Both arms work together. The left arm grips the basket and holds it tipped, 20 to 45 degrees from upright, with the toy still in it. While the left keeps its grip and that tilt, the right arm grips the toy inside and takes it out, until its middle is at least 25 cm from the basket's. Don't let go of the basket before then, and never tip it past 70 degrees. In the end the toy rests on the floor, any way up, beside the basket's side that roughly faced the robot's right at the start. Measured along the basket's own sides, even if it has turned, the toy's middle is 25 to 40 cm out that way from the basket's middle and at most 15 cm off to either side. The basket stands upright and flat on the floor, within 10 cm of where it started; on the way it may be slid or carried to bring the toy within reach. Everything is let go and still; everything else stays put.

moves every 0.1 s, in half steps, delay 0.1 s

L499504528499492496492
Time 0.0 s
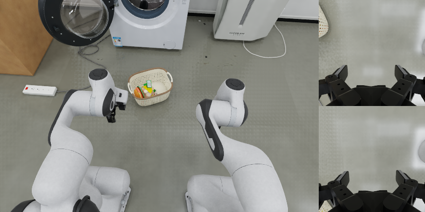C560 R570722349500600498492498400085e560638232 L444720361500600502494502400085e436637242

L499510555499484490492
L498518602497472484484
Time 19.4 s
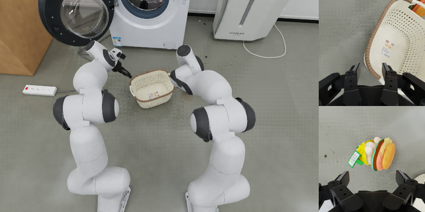C560 R552742449525591533449541424085e556647318 L450745446546588513572472436040e437646328

R494504481 L489498470495504507500
R494500484 L489496473497504506500
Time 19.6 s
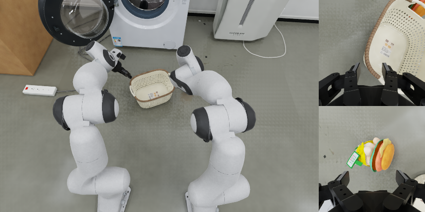C560 R552742449525591533449541424085e556647318 L450746446546588513572472436040e437646328

R494498484 L489496473498504507500
R494498484 L489496473498504507500
R494498484 L489494473498504507500
R495498486 L490494474498504507500
R495498486 L490494474498504507500
R496498487 L490494474498504507500
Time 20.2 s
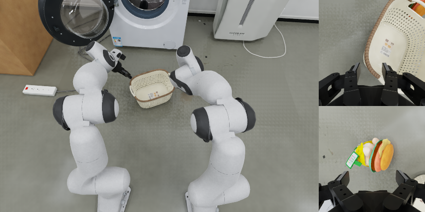C560 R552742448525591532449540424085e556646318 L450746446546588512572471436040e437646328

R495498488 L490494474498504507500
R495498488 L490494474498504507500
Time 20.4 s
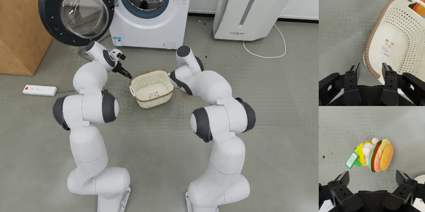C560 R552742448525591532449540424085e556646318 L450746445546588512572472436040e437646328

R496498490 L491492476497502506500
R496498493 L494492481
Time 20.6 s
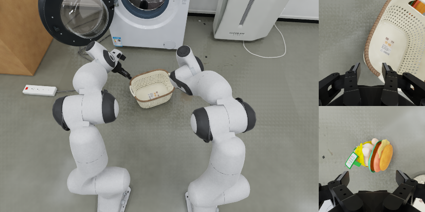C560 R552742448525592532449540424085e556646318 L450746444545589512571472436040e437646327

R496498493 L495494488
R496498493 L497498494
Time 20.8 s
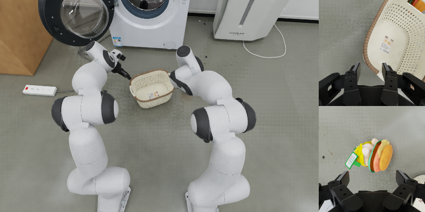C560 R552742447525592532449540424085e556646318 L449745443544589511571473435040e437645326

R496498493 L497500497
R496498493 L497502497
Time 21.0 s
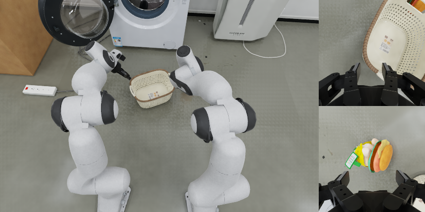C560 R552742447525592532449540424085e556646318 L449745443544589511571473435040e437645326

R496500493
R496500496
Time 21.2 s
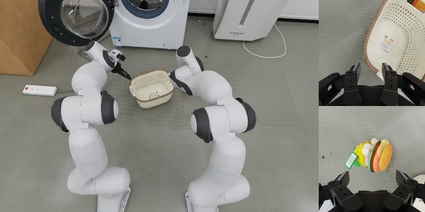C560 R551742447524592531449539424085e556646318 L449745443544589511571473435040e437645326

hold
hold
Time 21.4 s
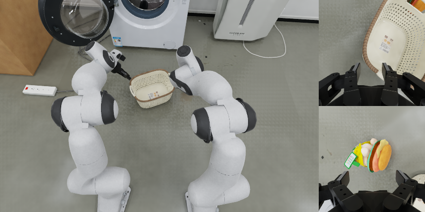C560 R551742447524592531449539424085e556646317 L449745443544589511571473435040e437645326

hold
hold
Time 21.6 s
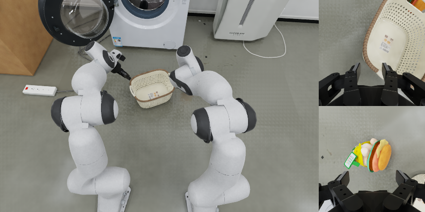C560 R551742447524592531449539424085e556646317 L449745442544589511571473435040e436645326

hold
hold
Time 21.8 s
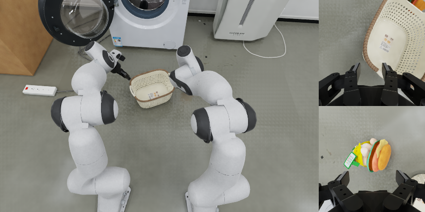C560 R551742447524592531449539424085e556646317 L449745442544589511572473436040e436645326

hold
hold
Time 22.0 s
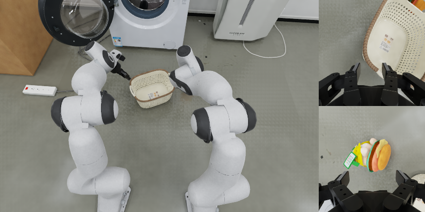C560 R551742447524592531449539423085e556646317 L449745442544589511572472436040e437645326

hold
hold
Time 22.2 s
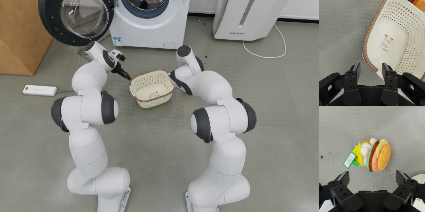C560 R551742447524592531449539423085e556646317 L449745442544589510572472436040e437645326

hold
hold
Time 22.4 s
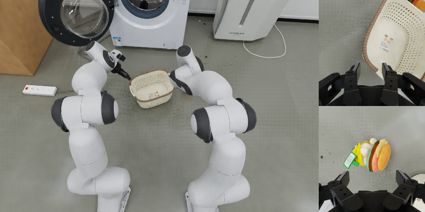C560 R551742447524592531449539423085e556646317 L449745442544589510572473436040e437645326

hold
hold
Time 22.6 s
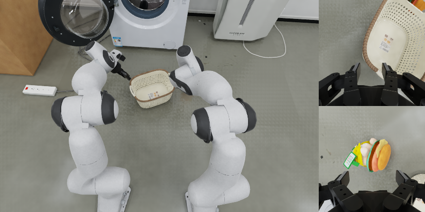C560 R551742447524592531449539423085e556646317 L449745442544589511572473436040e437645326

hold
hold
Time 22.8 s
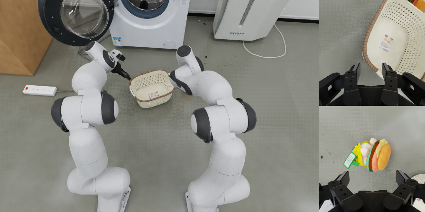C560 R551742447524592531449539423085e556646317 L449745442544589511572473436040e437645326

hold
hold
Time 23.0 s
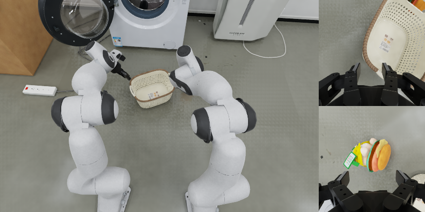C560 R551742447524592531449539423085e556646317 L449745442544589511572473436040e437645326

hold
hold
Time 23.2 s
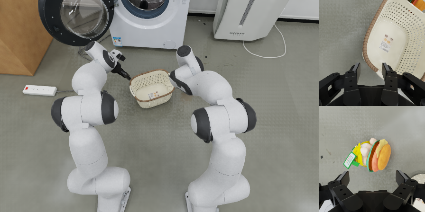C560 R551742447524592531449539423085e556646317 L449745442544589511572473436040e437645326

hold
hold
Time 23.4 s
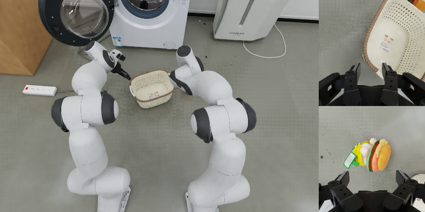C560 R551742447524592531449539423085e556646317 L449745442544589511572473436040e437645326

done
